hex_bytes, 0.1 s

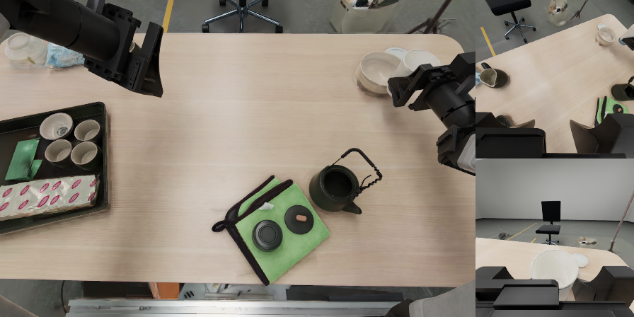R 375 445 407, -18 12 98, 98 0 18, 63. L -174 349 313, 38 82 43, 84 -10 -54, 74. Camera 548, -1 90 43, 100 1 0

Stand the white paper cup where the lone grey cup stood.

8088028028017EA80C338800800800800800800000
